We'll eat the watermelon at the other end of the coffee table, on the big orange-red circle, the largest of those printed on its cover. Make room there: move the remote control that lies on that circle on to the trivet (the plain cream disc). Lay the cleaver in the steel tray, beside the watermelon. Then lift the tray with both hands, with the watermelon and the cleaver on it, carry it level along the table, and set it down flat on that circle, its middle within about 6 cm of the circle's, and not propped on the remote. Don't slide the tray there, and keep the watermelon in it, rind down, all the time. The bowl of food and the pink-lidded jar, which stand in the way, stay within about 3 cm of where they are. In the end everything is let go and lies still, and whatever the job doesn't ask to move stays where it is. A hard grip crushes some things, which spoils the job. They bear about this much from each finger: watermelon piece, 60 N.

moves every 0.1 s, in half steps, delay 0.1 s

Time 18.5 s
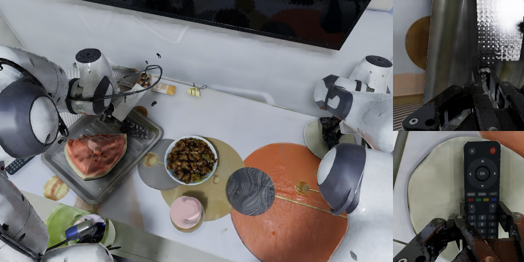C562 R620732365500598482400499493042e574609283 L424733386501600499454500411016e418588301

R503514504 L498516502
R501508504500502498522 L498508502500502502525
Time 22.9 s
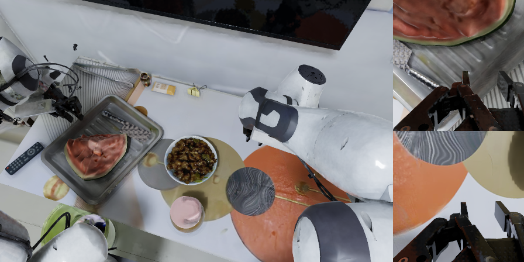C562 R544712353479598499405480524040e550580257 L389721379531595490405531498041e396588293

R433498485505510505500 L473494495500526490500
R434500485505508505500 L471494495502528489500
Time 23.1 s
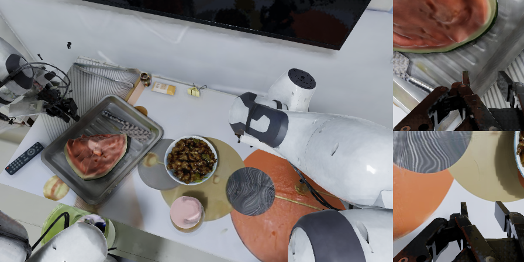C562 R537711352478598501406479527040e548579255 L386720378532594487406533507041e394589293

R436500485503508506500 L470494493502528489500
R434500485503508506500 L472494493500526490500
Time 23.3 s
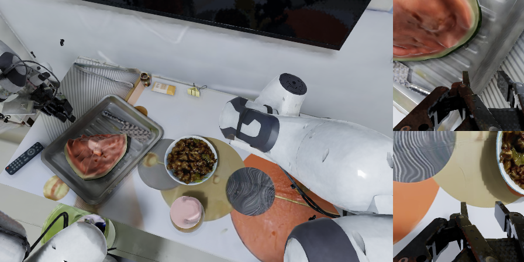C562 R528711350476597504408476530040e546578254 L382720377534593484409537519041e391591294

R434498485503508506500 L473492497500526490500
R434500485505510503500 L471494495502526489500
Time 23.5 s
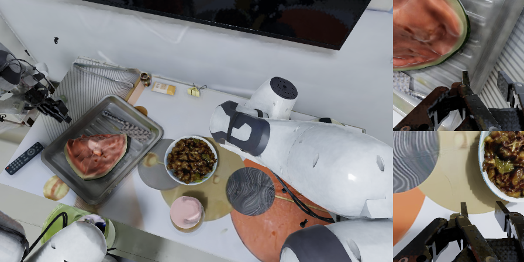C562 R521711349474596505409474532040e545577253 L379720376535592481413540528041e389593294

R434500485505510503500 L470492493502526489500
R434500485505508505500 L472492493502528489500
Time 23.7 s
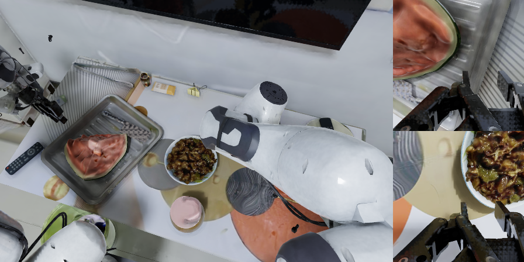C562 R514711348473596508411472535040e543577252 L375719376536591478417542537041e387595295

R436498485503508506500 L471492495501528492500
R439498486503508506500 L475494496501524492500
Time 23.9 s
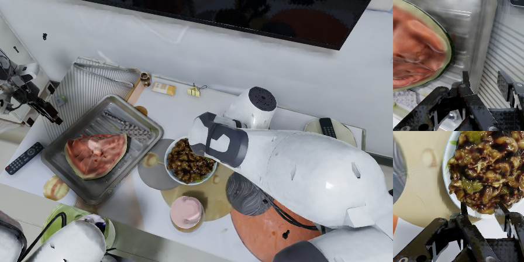C562 R509711347472596509412471537040e542577251 L373719375537590476421544543041e386596296

R434498485503508504500 L479494496501520492500
R434500485505508503500 L489496498501510494500
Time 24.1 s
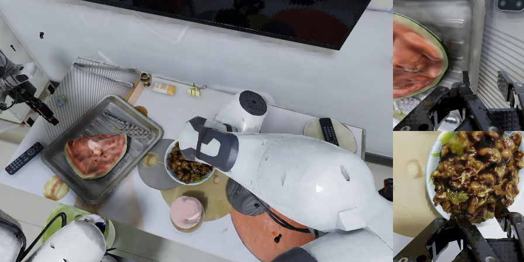C562 R502711346471595511413469539040e540577251 L370718375536589472427546551041e384598297

R437500487505508503500 L498496498
R437502487503510506500 L504498499
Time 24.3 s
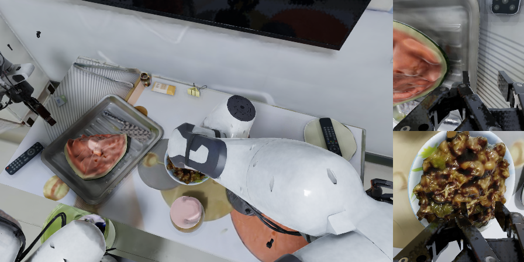C562 R493711344469594514415467541040e538577250 L368718374537588471430547553041e383599297

R437502487503510506500 L504496499
R435502489505508505500 L502496500
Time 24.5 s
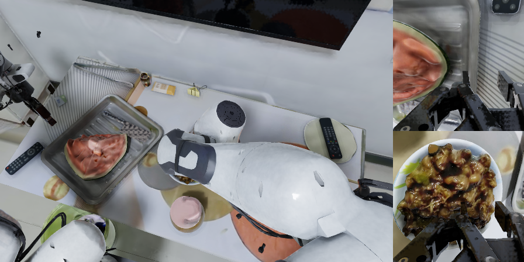C562 R488711343468594515417465543040e537577250 L368718374537588471430547554041e383599297

R437502487505508503500 L502496500
R437504487503510504500
